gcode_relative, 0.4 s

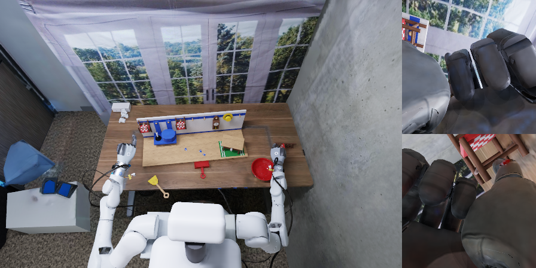R 586 -540 67, 59 -53 -61, -69 6 -72, 31, tips -56 -137 243, -53 -176 243, -21 -128 155, -1 -126 152, 16 -134 143. L 499 422 273, 76 51 -41, 60 -29 75, 92, tips -86 121 215, -87 229 213, -33 154 119, -11 157 116, 4 170 108. Camera -157 -15 1381, 55 0 -83, 1 -100 0

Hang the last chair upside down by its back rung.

T1 G91 G1 X4.5 Y1.6 Z-5.0 A0.2 B0.2 C0.2 S0.0
T1 M100 (thumb) 6.7 -12.7 -5.1
T1 M100 (index) 4.8 13.2 -4.9
T2 G91 G1 X0.0 Y0.0 Z0.0 A0.0 B0.0 C0.0 S93.9
